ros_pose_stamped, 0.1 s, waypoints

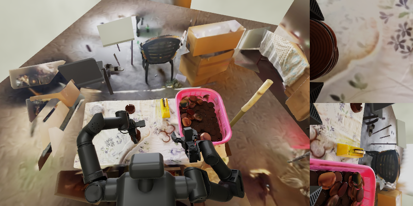R 375 -234 281, 82 11 -57, 15 -99 2, 108. L 460 94 9, 3 -14 -99, -99 -11 -1, 108. Camera -130 -41 1348, 57 -2 -82, -4 -100 -1
right_pose: {position: {x: 0.3752, y: -0.2343, z: 0.2813}, orientation: {x: -0.882, y: -0.072, z: -0.465, w: 0.025}}
right_gripper: {position: 0.1078}
left_pose: {position: {x: 0.4599, y: 0.0943, z: 0.0087}, orientation: {x: 0.742, y: -0.666, z: 0.057, w: 0.043}}
left_gripper: {position: 0.1078}

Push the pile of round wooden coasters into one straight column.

left_pose: {position: {x: 0.4540, y: 0.0959, z: -0.0014}, orientation: {x: 0.742, y: -0.667, z: 0.053, w: 0.046}}
left_gripper: {position: 0.0950}
